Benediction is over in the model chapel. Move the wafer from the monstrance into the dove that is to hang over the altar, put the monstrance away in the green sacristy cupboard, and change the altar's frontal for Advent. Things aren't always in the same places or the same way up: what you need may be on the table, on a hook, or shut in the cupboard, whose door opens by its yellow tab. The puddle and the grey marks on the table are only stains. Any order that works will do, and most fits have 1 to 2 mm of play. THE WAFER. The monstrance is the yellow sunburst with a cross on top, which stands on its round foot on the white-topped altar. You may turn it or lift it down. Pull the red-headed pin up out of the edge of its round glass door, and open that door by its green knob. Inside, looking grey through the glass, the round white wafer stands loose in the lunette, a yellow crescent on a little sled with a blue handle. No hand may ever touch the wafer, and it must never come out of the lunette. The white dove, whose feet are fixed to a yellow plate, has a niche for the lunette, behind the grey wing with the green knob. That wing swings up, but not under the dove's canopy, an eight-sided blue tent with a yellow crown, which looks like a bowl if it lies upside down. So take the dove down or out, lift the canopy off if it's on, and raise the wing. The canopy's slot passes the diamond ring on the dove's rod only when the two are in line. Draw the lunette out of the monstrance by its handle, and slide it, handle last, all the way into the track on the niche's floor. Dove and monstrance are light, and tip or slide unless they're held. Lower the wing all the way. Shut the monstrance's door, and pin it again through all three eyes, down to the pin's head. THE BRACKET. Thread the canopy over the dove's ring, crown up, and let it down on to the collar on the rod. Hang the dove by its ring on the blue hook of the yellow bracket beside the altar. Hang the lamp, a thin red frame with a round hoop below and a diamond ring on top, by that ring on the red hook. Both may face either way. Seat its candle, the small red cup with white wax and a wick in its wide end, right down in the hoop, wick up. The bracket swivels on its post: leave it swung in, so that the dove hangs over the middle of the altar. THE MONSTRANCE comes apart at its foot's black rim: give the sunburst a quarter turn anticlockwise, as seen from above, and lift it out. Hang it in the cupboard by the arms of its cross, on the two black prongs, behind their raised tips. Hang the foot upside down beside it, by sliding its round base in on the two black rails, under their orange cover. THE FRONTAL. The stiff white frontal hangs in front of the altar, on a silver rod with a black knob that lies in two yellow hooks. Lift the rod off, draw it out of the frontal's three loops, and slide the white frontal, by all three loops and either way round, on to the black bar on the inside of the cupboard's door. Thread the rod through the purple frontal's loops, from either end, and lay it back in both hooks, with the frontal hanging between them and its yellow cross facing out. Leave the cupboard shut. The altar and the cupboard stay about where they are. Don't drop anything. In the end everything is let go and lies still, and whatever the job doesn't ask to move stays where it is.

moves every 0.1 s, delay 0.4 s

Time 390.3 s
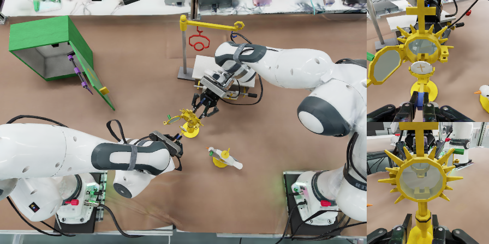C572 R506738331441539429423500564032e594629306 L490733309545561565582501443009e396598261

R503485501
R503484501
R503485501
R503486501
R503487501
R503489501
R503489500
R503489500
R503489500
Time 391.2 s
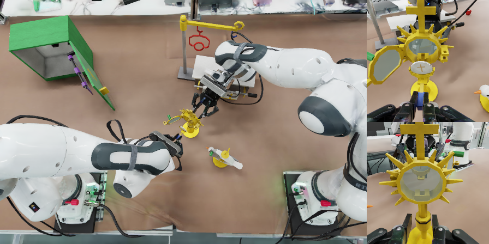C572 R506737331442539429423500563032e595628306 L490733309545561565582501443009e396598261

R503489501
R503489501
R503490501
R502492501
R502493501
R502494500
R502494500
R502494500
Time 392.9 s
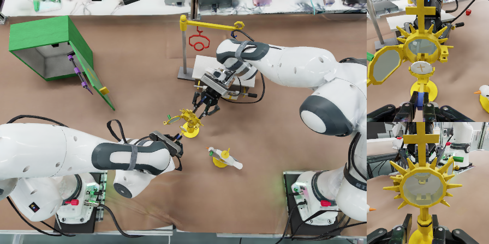C572 R507735332442537428422501563032e595627306 L491733309545561565582500443009e396598261

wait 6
R514499499503498499494
R529496499505497497494
R528495500505497497495
R535489499507497497500
R540487498509497497500
R532489496508497498500
R534491492509497498500
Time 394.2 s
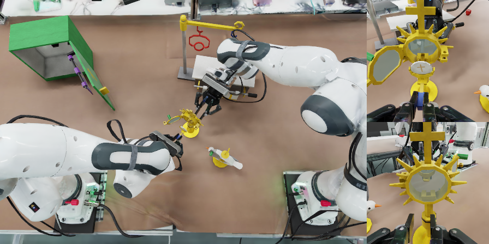C572 R511735332444540427421502561026e596626306 L491733309545561565582500443009e396598261

R537496488511496497500
R539502482512496497500
R539504478513496497500
R536507473512496497500
R534509469512496497500
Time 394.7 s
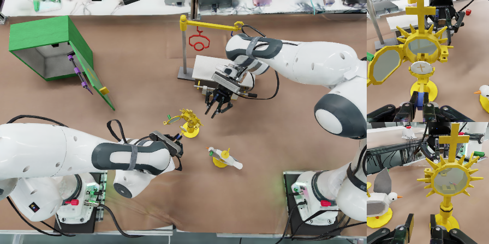C572 R524732332450547427418503558026e601620302 L491733309545561565582500443009e396598261

R531511466512496498500
R530513464512496498500
R528514464511496498500
R527514464510496498500
R524514467510496499500
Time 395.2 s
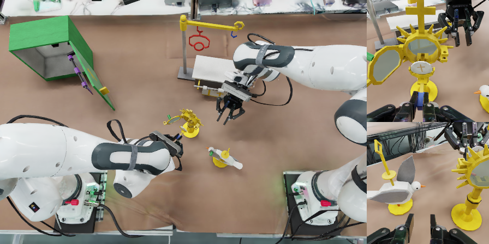C572 R537735324458558430416504554026e607612294 L491733309545561565582501443009e396598261

R521513470509496500500
R515508479508497501500
R508509483506497501500
R502509486506498502500
R499510488505498502500
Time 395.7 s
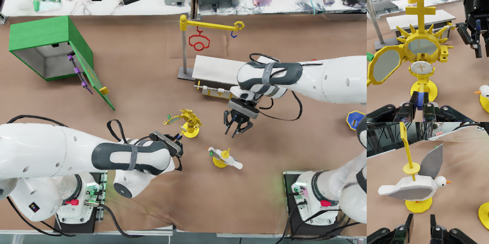C572 R546741311465567434414504550026e612606287 L491733309545561565582501443009e396598261

R497508491505499502500
R495507493504500503500
R493506495504500504500
R492507495503501504500
R491508495503501504500
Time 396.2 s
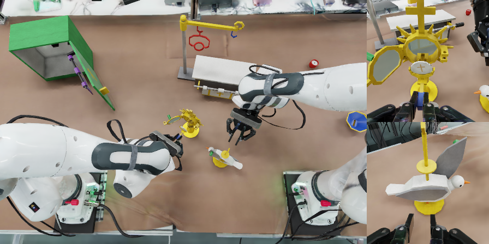C572 R549745304468570436412504548026e613605284 L491733309545561565582501443009e396598261

R491509495503501503500
R491510495503500503500
R492510496503500503500
R493509499503500503500
R494508501503501503500e499502504
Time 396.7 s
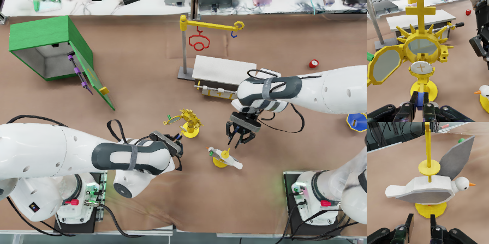C572 R549747302468570436412504548026e612605283 L491733309545561565582501443009e396598261

R494508502503501503500
R494507502502501503500
R496506503502501503500
R496505504502501503500
R496506504502501503500
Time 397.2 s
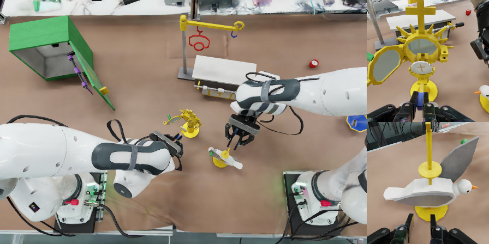C572 R548748300469570436412503547026e612605283 L491733309545561565582501443009e396598261

R496506504502501503500
R496506503502501503500
R496506503502501503500
R496506503502501503500
R496506503502501503500
R496505504502501503500
R497505503502501503500
R498504502
R498504502
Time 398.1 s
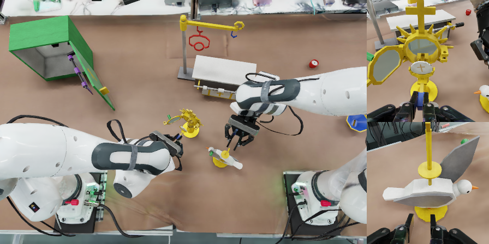C572 R547748300468570437412503547026e612605283 L491733309545561565582501443009e396598261

R498503501
R498503501
R498503501
R498503502
R498503502
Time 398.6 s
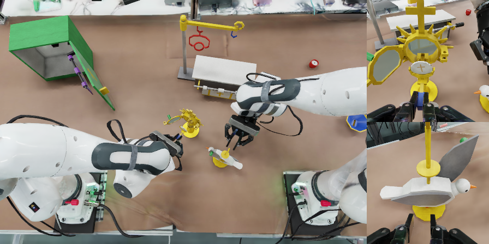C572 R547749300467571438412501548026e612605284 L491733309545561565582501443009e396598261

R498503501
R499502501
R499502501
R499502501
R499502501
R499502501
R499502501
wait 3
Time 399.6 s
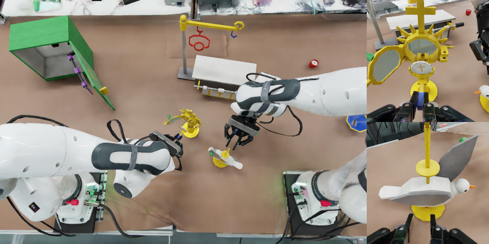C572 R547749300466571438412500548026e612605284 L491733309545561565582501442009e396598261

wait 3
R497503497
R495506494
R495510491
R495513489
R497510491
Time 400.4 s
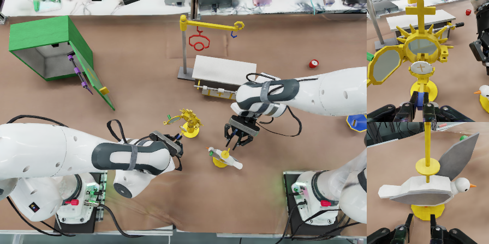C572 R547750300466571438412500548026e612605284 L491733309545561565582501442009e396598261

R498510491
R497508492
R497507492
R497507492
R497508492
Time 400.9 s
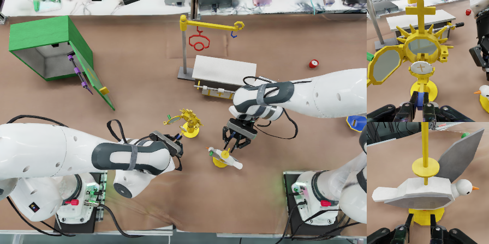C572 R545752298465570438413499548026e610606285 L491733309545561565582501442009e396598261

R497508491
R497507492
R498505494
R499503496
R500501497
